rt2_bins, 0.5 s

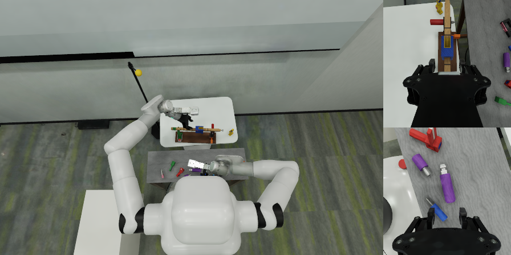R 245 -45 116, 13 29 -95, 95 -31 4, 36. L 515 24 258, -4 -52 -85, -100 8 0, 44. Camera 37 14 1368, 38 0 -93, -4 -100 -2

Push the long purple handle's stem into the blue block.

0 135 138 93 121 139 167 119 128 128 128 128 128 128 96
